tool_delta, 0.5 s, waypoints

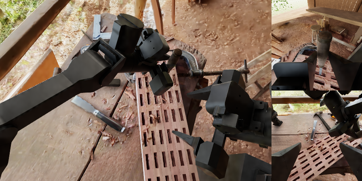R 104 329 95, -68 65 33, 44 1 90, 86. L 100 406 278, 83 46 31, 33 4 -94, 22. Camera 610, 0 91 41, 100 0 0

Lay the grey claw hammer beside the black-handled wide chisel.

R500500500 L500499500500501500526
